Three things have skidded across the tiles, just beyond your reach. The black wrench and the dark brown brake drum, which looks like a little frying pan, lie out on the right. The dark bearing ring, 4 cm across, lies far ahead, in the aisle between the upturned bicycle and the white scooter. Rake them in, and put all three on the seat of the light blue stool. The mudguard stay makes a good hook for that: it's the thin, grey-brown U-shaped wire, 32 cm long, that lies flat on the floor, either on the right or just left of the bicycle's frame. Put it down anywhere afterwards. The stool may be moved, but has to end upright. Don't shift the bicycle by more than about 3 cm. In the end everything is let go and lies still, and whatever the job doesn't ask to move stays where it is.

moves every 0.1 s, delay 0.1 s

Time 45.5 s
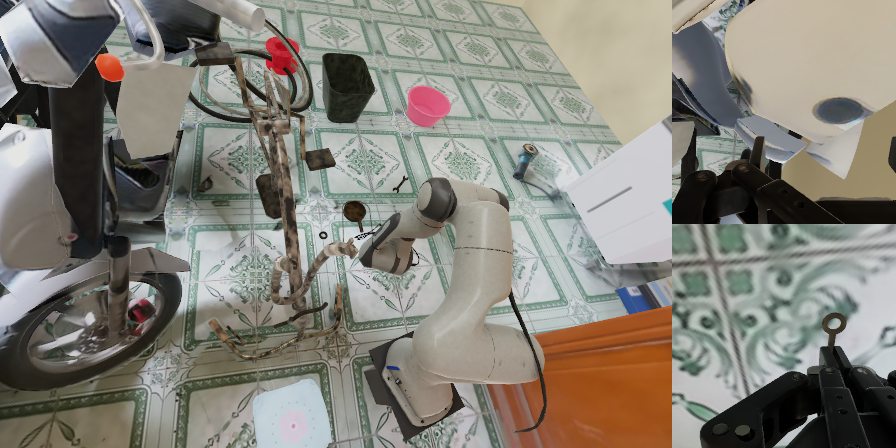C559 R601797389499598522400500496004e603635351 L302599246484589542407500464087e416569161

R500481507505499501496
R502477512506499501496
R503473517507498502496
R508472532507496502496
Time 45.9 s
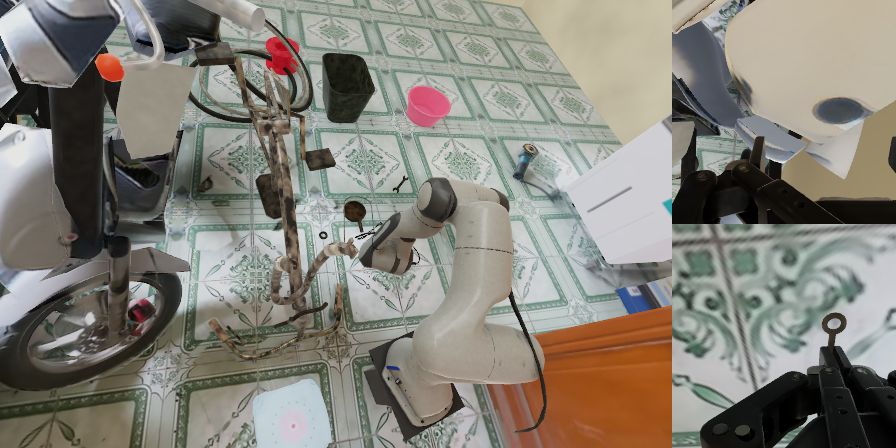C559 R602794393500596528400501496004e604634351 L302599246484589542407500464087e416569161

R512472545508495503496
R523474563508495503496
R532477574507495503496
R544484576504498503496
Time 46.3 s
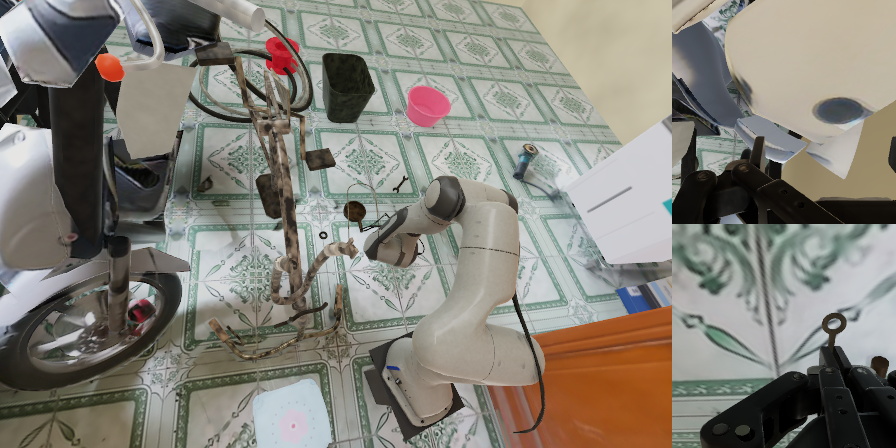C559 R608787409499593537400501493004e610633350 L302599246484589542407500464087e416569161

R553489575501501503496
R562497568498506502496
R567504562496510502496
R570513553495512502496
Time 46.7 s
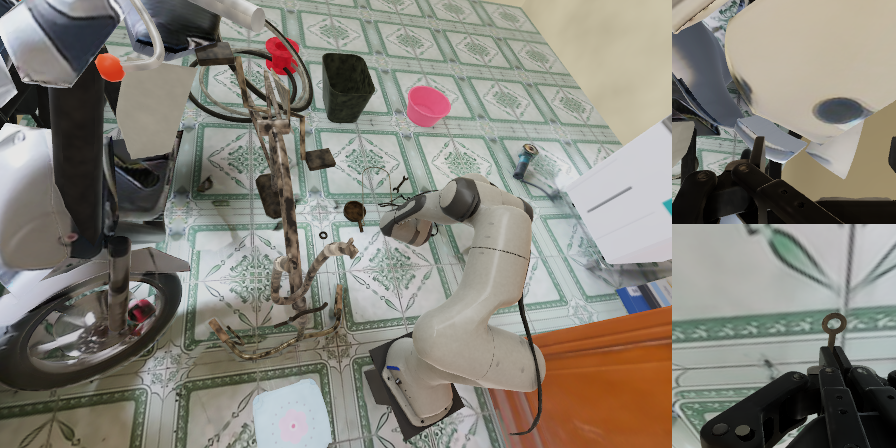C559 R626783430500593536400501498004e618635348 L302599246484589542407500464087e416569161

R572520548494515502496
R565525540495514502496
R557527535496513502496e513560494
R542525527498510502496
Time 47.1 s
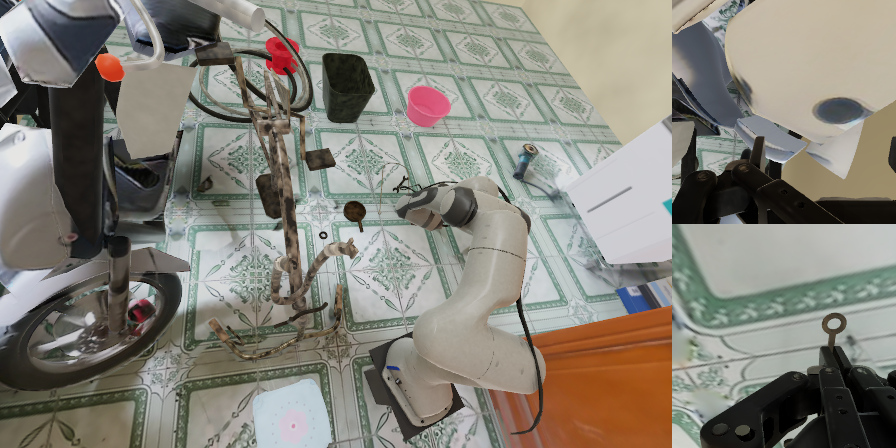C559 R647787441504595531401500511004e622645348 L302599246484589542407500464087e416569161

R532523521498507501496
R521517514499504501496
R513511509
R508506505
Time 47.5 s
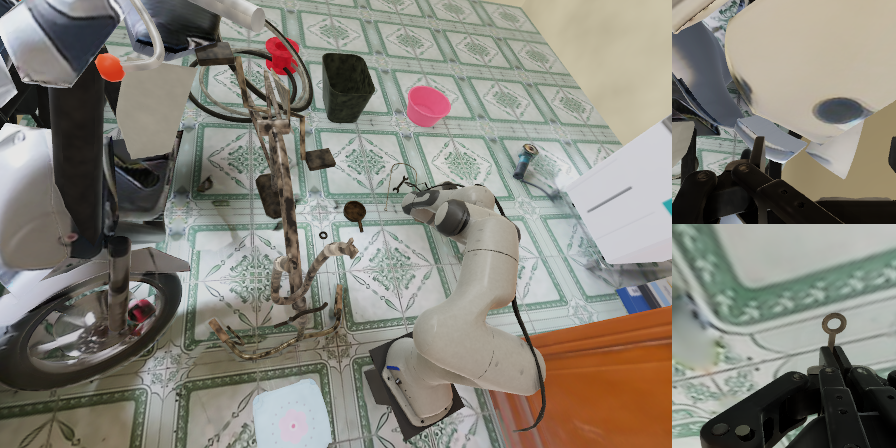C559 R653792446504595531401499516004e624655346 L302599246484589542407500464087e416569161

R505503503
R505501501
R504501500
R504501499
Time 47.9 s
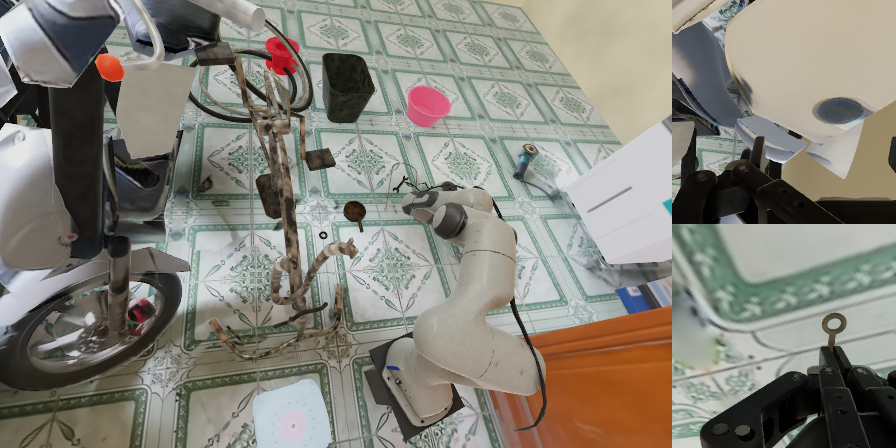C559 R654792447505595530401499517004e624657346 L302599246484589542407500464087e416569161

R503501499
hold
hold
R498500500
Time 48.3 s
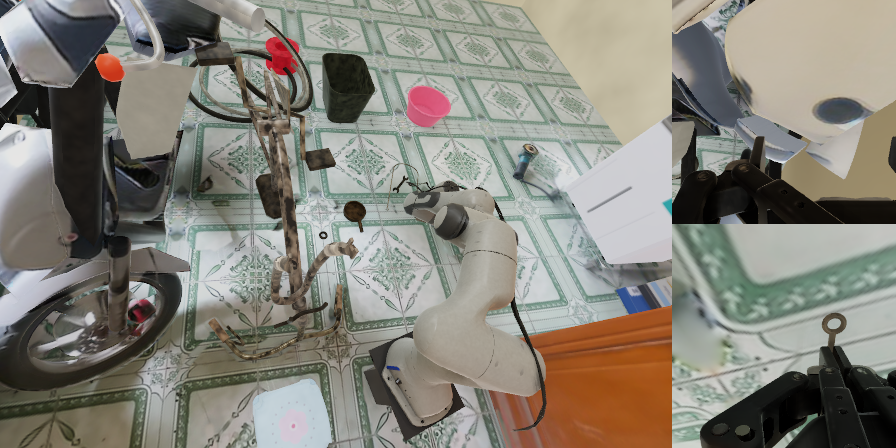C559 R655792447504596529402499517004e625658346 L302599246484589542407500464087e416569161

R498500500
hold
hold
hold
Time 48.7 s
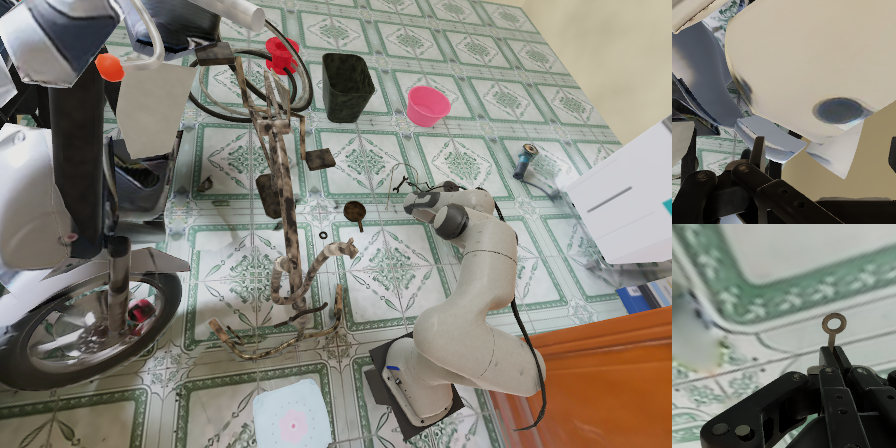C559 R655793447504595529402499517004e625658346 L302599246484589542407500464087e416569161

hold
R496502499496502500496
R493505498493504501496
R490508499490506501496
R489510501489506501496
R491512503491505500496
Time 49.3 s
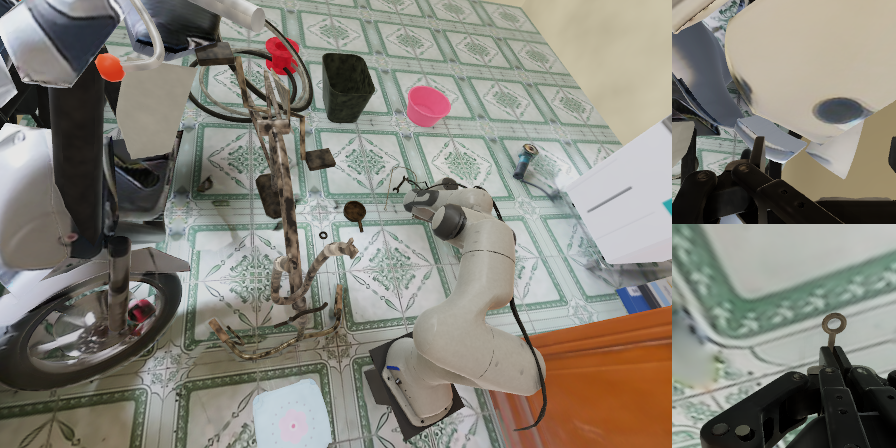C559 R652794445502598520402498522004e623660346 L302599246484589542407500464087e416569161

R493514504493504500496
R497511504496503499496
R500508505
R498506495
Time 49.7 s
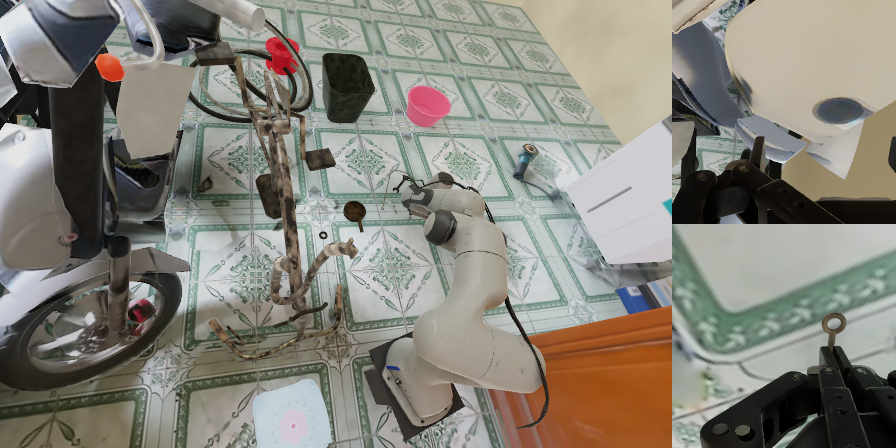C559 R650796446502599514403498525004e621664345 L302599246484589542407500464087e416569161

R494504485499502499496
R491503474
R488501464
R486497454498502500496
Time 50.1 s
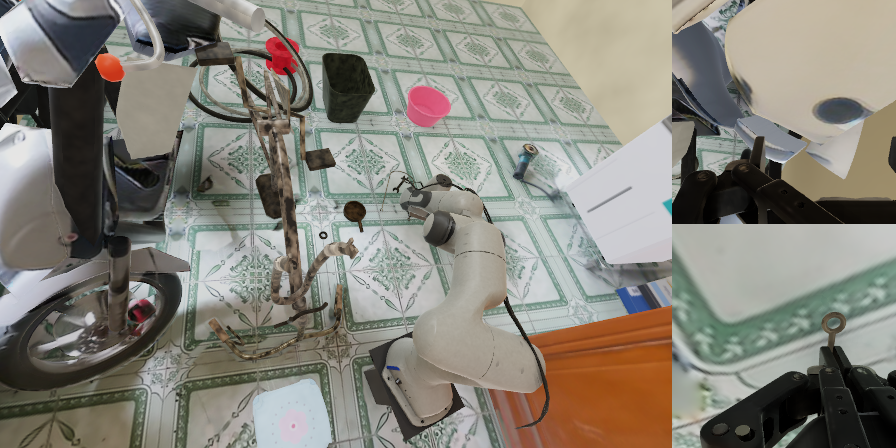C559 R649799443503599515403499526004e620663346 L302599246484589542407500464087e416569161

R486493448497502500496
R485490442497503500496
R485488439496503500496
R484487434496502500496
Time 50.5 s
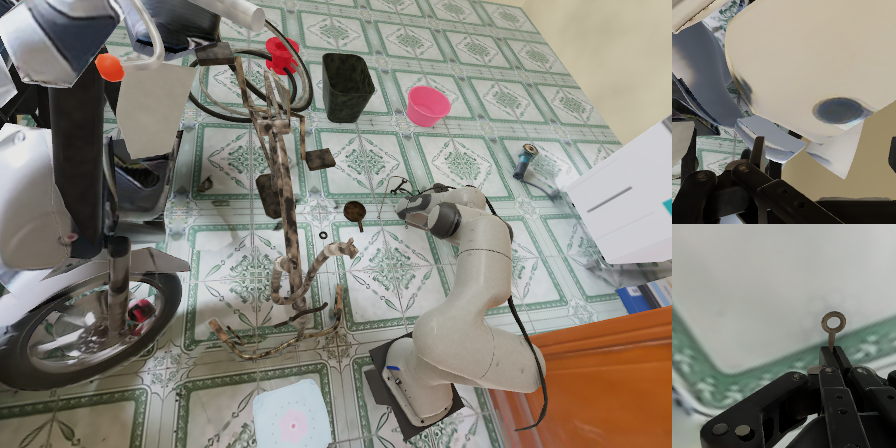C559 R645801431502599514404499527004e621654347 L302599246484589542407500464087e416569161

R485486431496502500496
R485485427496501500496
R486485425497501501496
R487484421497501501496
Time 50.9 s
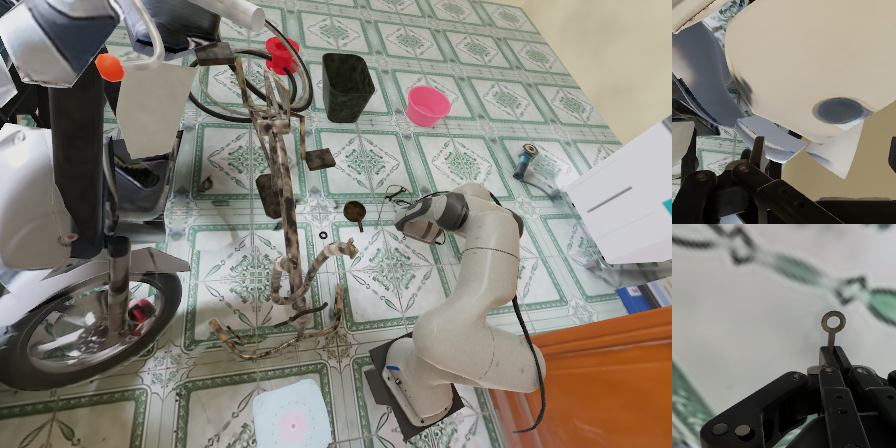C559 R641802415502599511404499528004e621645348 L302599246484589542407500464087e416569161

R487484418497500501496
R488483416497499501496
R488482416497498501496
R489482422497498501496
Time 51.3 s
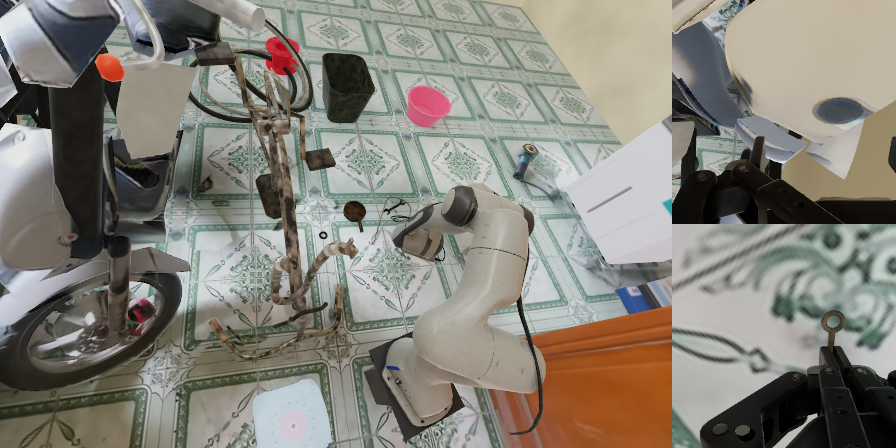C559 R637802393501600508404499528004e622638348 L302599246484589542407500464087e416569161

R490482429497498500496
R493482443
R495482454
R499482470
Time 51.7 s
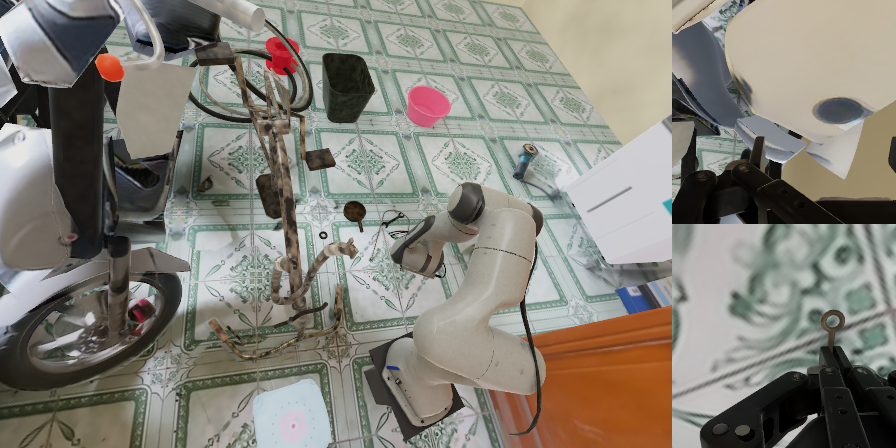C559 R633802376500600505404499527004e624635347 L302599246484589542407500464087e416569161

R502483481
R505484490
R506484494
R506485495
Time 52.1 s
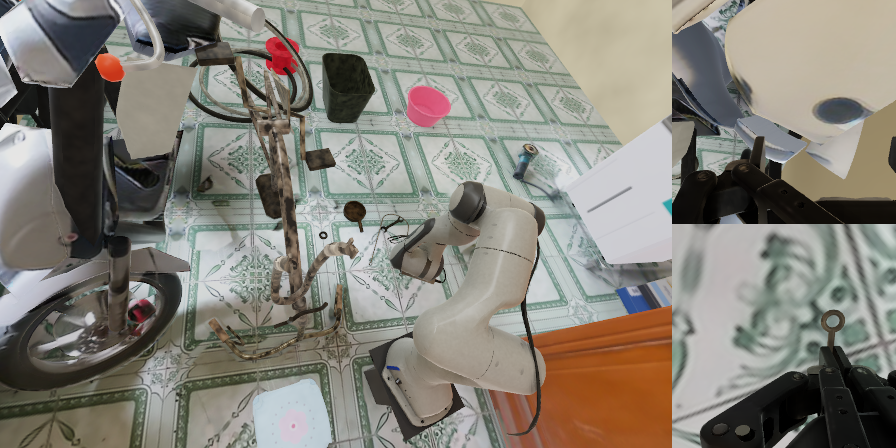C559 R633801373500600504404499527004e624633347 L302599246484589542407500464087e416569161

R506486495
R505488494
R504491495
R502495497
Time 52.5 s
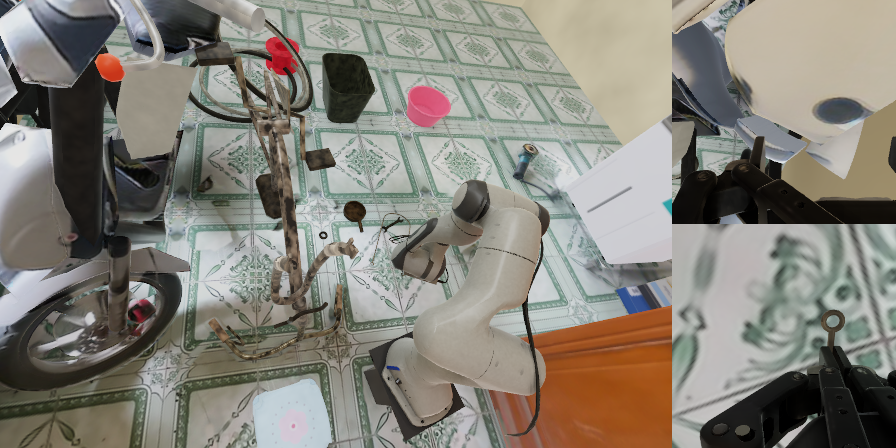C559 R634798372501600505403499526004e625631346 L302599246484589542407500464087e416569161

hold
hold
R499502501
R499503502
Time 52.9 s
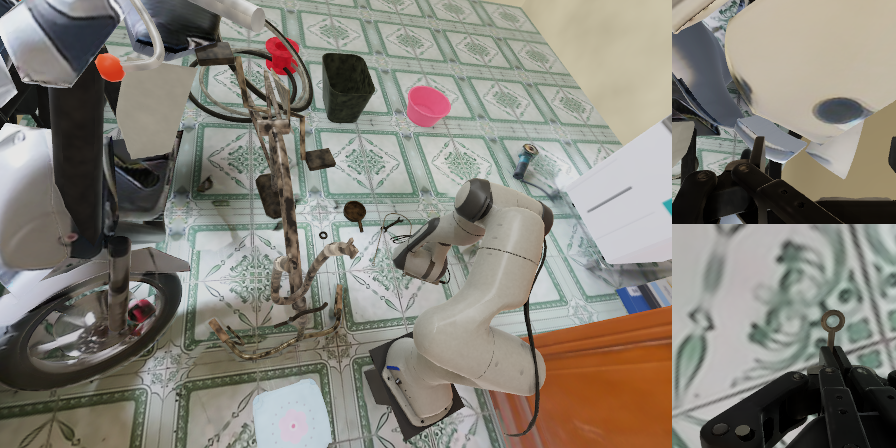C559 R634797371501600505404499526004e625630346 L302599246484589542407500464087e416569161

R499503502
R500503502
R500503501
R500503501
R500503501
R500503501
R501503501
R501503501
R502503501
R502502501
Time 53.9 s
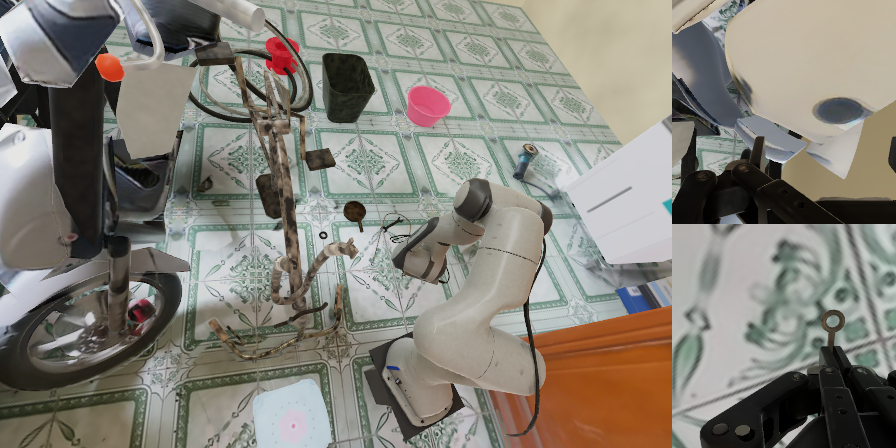C559 R634797372501600505404499526004e625630346 L302599246484589542407500464087e416569161

R502502500
hold
hold
hold
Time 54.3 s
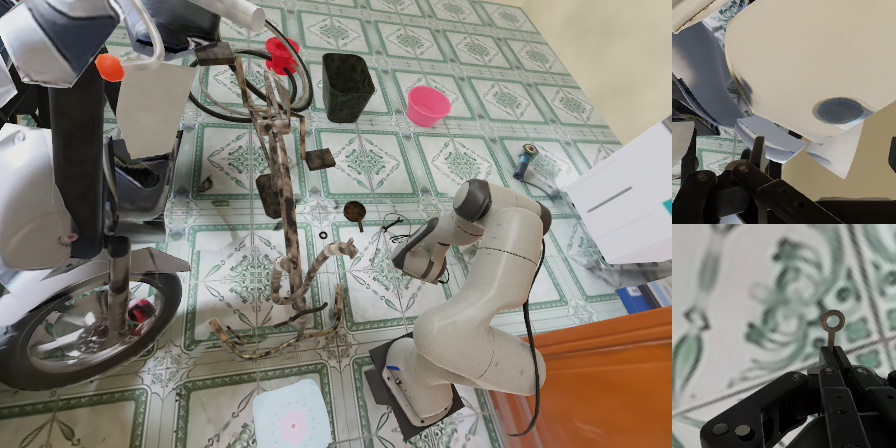C559 R634798372501600505404500526004e625631346 L302599246484589542407500464087e416569161

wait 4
R500496502501500500496
R500493503503500500496
R502490504504500499496
R503488502505501499496
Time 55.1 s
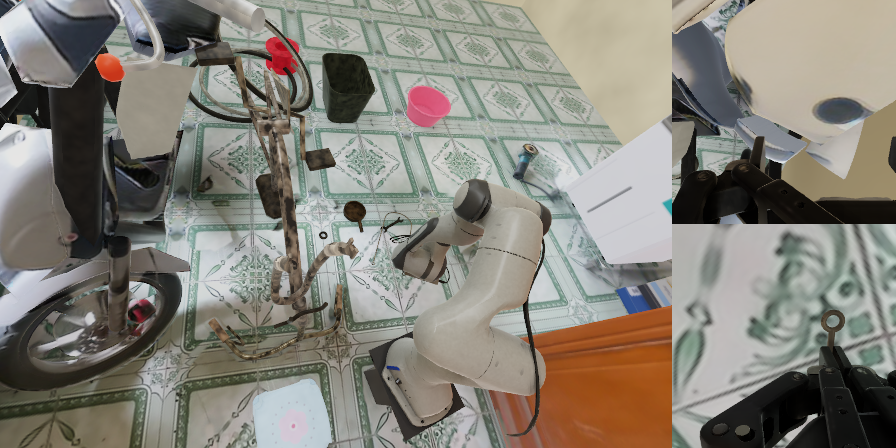C559 R635797373502600508404500526004e625631346 L302599246484589542407500464087e416569161

R510488498503504500496
R517489494502508501496
R533492489500515501496
R546493486500521502496
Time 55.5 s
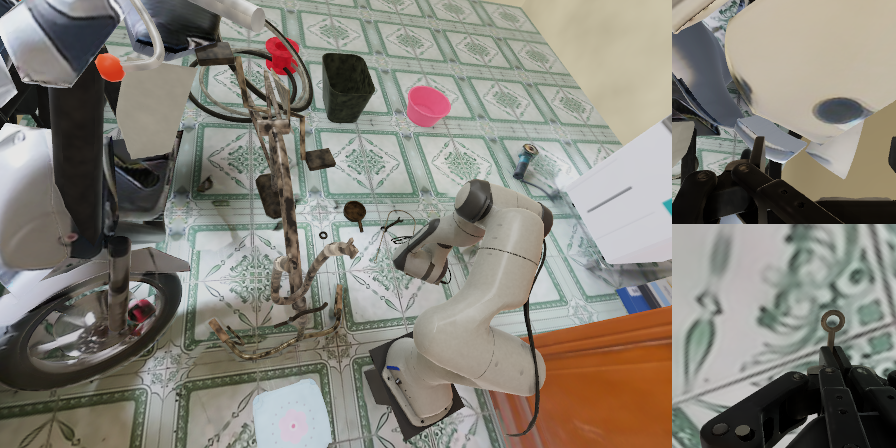C559 R639796373504599511405501531004e628631345 L302599246484589542407500464087e416569161

R549497486498522503496
R546501488497521504496
R532509491495517505496
R519516495494512506496
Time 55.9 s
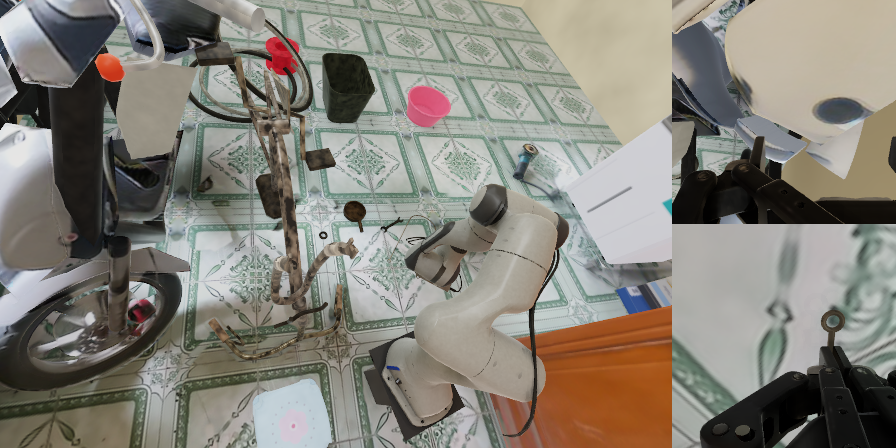C559 R655796369506599508413501549004e635631341 L302599246484589542407500464087e416569161

R506519499495508505496
R499520500497505504496
R496516500498504503496
R496511499498503503496
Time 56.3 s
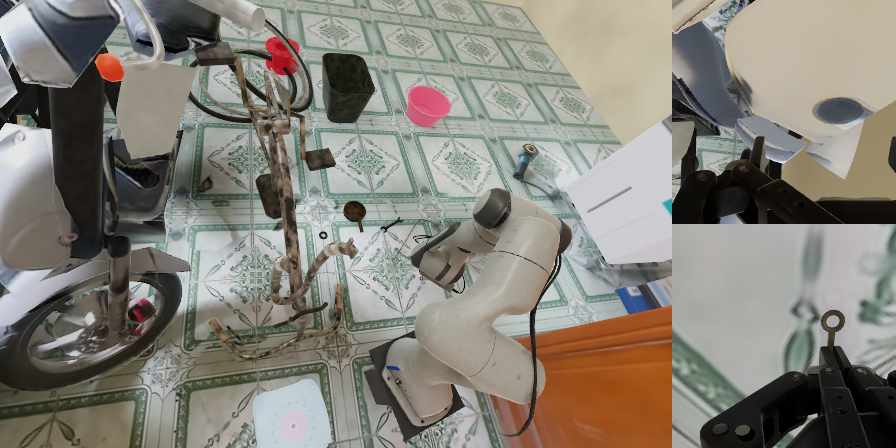C559 R657801368504600506415500553004e638634340 L302599246484589542407500464087e416569161

R496506500498503503497
R497502501498503503496
R497501500498503503522
R496501500498503503522
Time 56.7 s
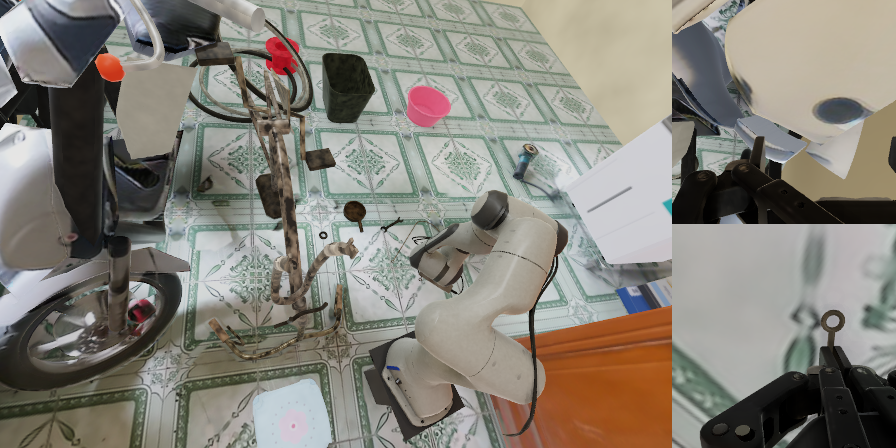C559 R657802368504600505415500553007e638636341 L302599246484589542407500464087e416569161

R496500499499502502520
R497500499499501502510
R498499498
R499499499
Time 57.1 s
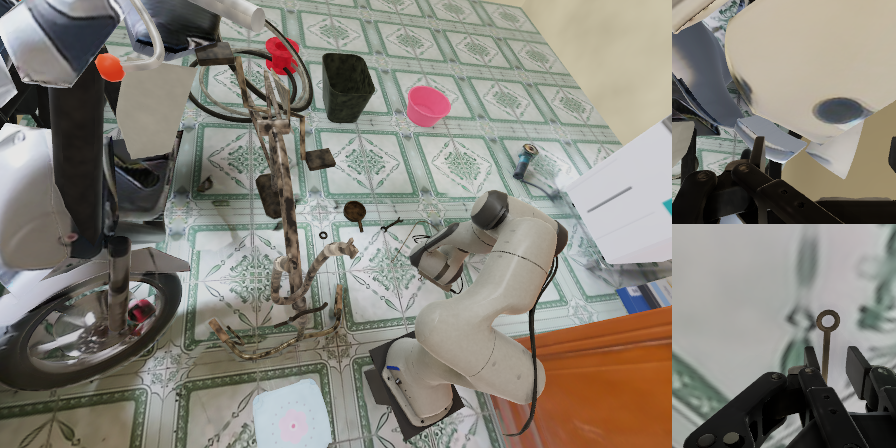C559 R656802368502600504416500554027e638636341 L302599246484589542407500464087e416569161

hold
hold
hold
hold
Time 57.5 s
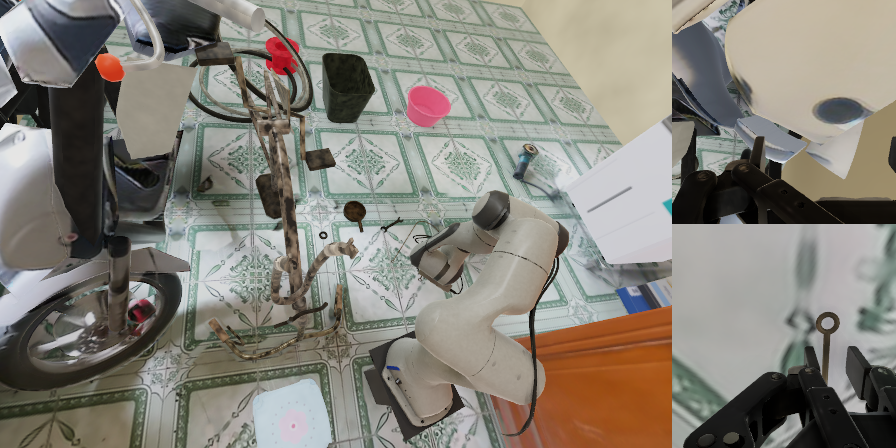C559 R657803368502600504417499555027e639636340 L302599246484589542407500464087e416569161

hold
hold
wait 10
R499485500
R499470501
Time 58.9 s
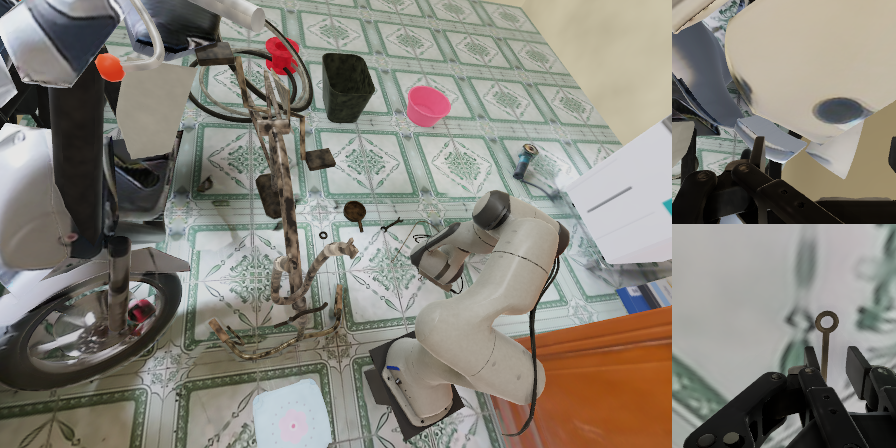C559 R656802368501600504416499555027e638633340 L302599246484589542407500464087e416569161

R495461509500502500500
R491457517
R481465535499506500500
R472475551499509500500
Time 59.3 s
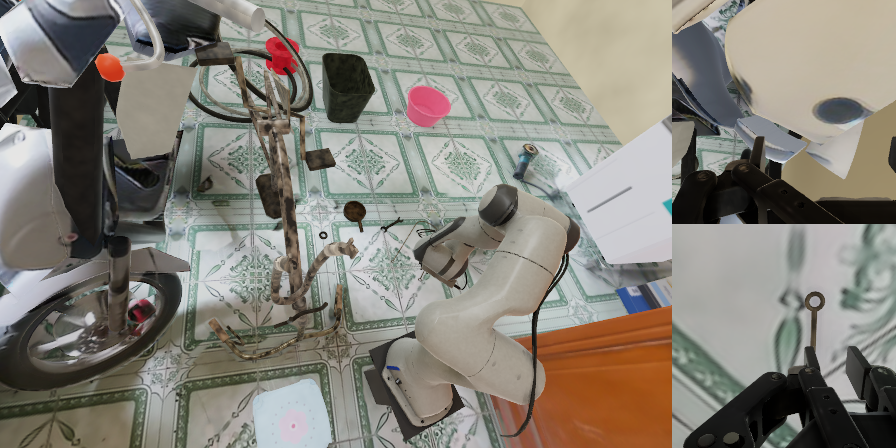C559 R656792373501600504416498555027e635626340 L302599246484589542407500464087e416569161

R464487565498513500505
R461497575498515499505
R464501580498518499510
R468501582499520499506
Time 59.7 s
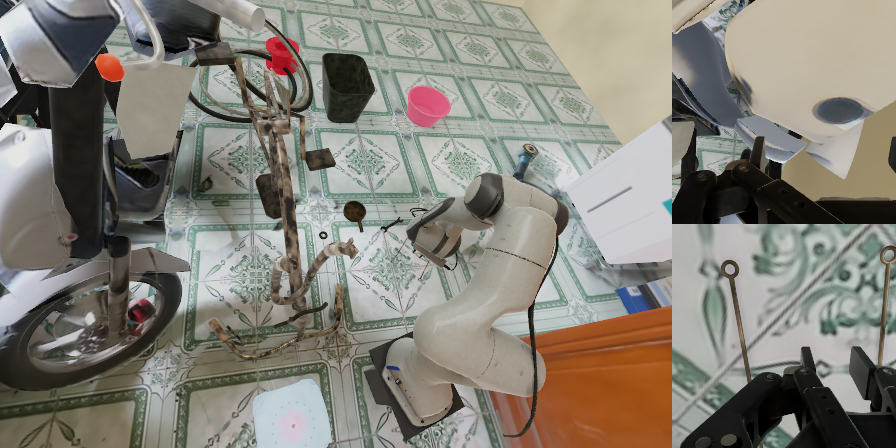C559 R643786392499600502424498564034e622622345 L302599246484589542407500464087e416569161

R471498582499519498511
R474495581500518498506
R477500574500515498511
R478506568500512499506
